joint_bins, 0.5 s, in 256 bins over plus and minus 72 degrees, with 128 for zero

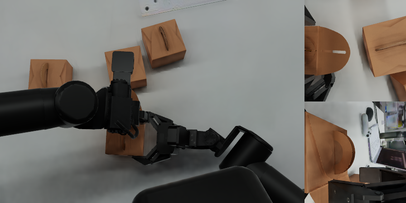R joints 17 -20 33 -103 6 -2 36, 237 72 44, 25 92 -31, 97 -26 1, 93. L joints -89 40 -117 -123 151 14 68, 282 81 114, 1 0 -100, -25 -97 -1, 79. Camera 148 39 1050, 17 -4 -98, -20 -98 0

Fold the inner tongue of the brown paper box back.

128 128 128 128 128 128 128 212 132 129 125 127 123 125 127 189
